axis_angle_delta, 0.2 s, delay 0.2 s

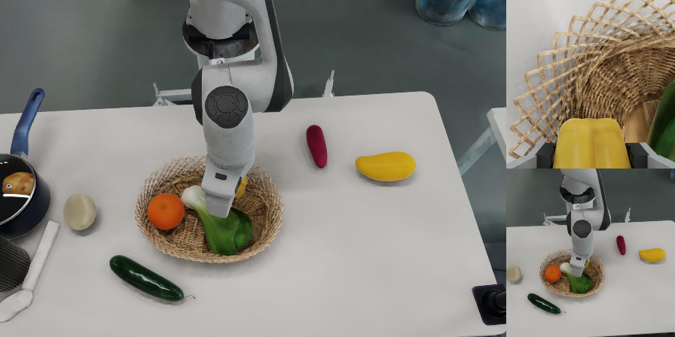R 536 28 57, 0 0 -100, 94 -34 0, 50. Camera 932 50 874, -46 2 -89, 5 100 0

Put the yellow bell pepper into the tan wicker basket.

position: 0.0 0.0 0.1; rotation: 0.00 0.00 -1.00 0.4; gripper: 6.5
